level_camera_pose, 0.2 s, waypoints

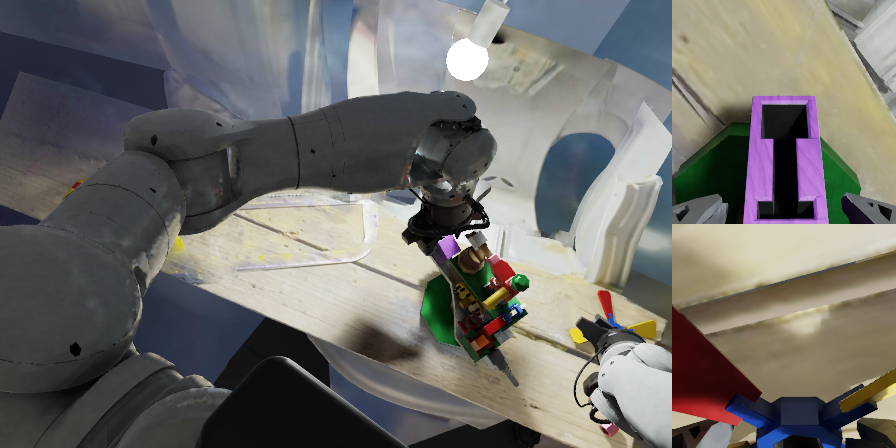R 464 952 142, 32 86 39, -77 0 64, 47. L 174 857 268, 15 97 -21, 83 -1 55, 44. Camera 972, 0 94 33, 100 0 0
R616738285532586539423500564047 L543714317515597479583499555044

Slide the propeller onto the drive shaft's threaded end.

R616739286532586539423499564048 L544715317515596478583500555045
